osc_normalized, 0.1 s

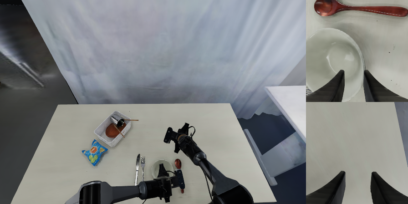R 363 -220 172, 63 -6 -77, 71 -37 60, 30. L 151 -129 91, 36 -14 -92, -93 -15 -34, 21. Camera -68 -34 955, 66 -4 -75, -3 -100 3

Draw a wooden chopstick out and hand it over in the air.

[0.022, 0.058, -0.002, -0.024, -0.007, 0.026, 0.39, -0.004, 0.005, 0.033, 0.008, -0.004, -0.003, 0.55]
